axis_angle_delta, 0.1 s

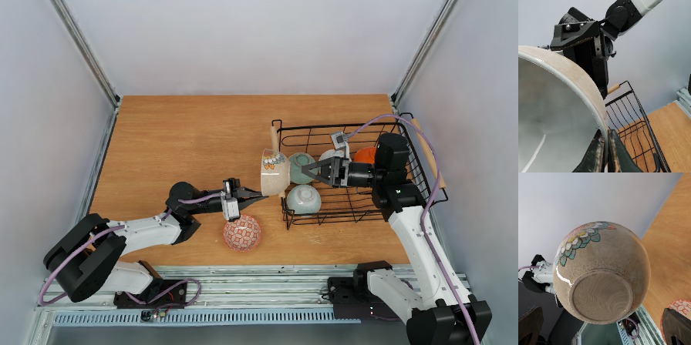R 216 -118 324, 18 98 -11, 48 -18 -86, 80. L 174 -17 276, 1 -98 21, -82 -13 -55, 3. Camera -151 2 941, 51 -1 -86, -1 -100 1

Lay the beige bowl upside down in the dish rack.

right position: -0.4 2.8 -0.9; rotation: 0.59 0.33 0.73 1.9; gripper: 9.2
left gripper: 0.0
